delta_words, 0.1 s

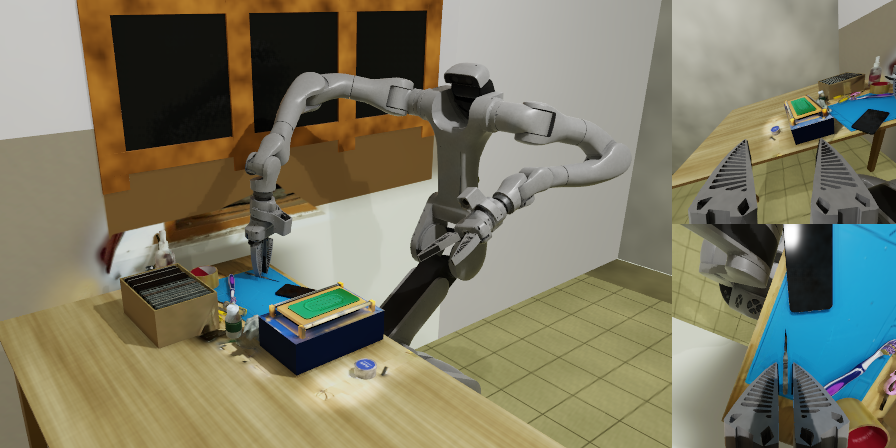R -229 781 1723, -7 100 6, -51 1 -86, 24. L 258 619 1438, -73 37 -58, -51 28 82, 119. Base. Camera 808, 0 34 94, 100 0 0

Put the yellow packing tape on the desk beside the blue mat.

R left 7 up 23 near 5 tipnear 1 cw 2 open 1 B500500500
